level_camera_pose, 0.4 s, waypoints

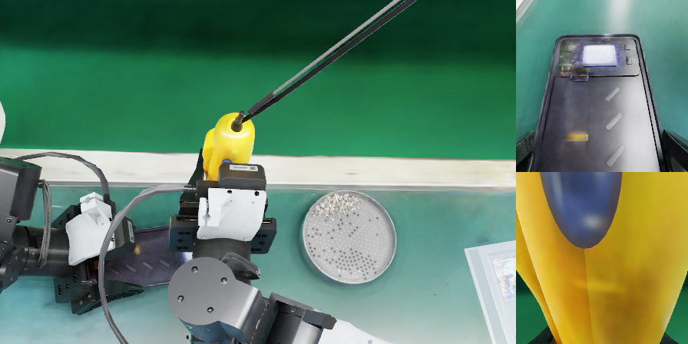R 57 651 261, -1 12 99, 100 0 1, 39. L -41 843 203, 83 55 10, 20 -13 -97, 80. Camera 865, 14 92 36, 99 -15 0
R514663315499512599600500501039 L490711301583555510520487403080

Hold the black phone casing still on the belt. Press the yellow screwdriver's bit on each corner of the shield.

R516662316501512599600498500000 L491705306584551516520497402038
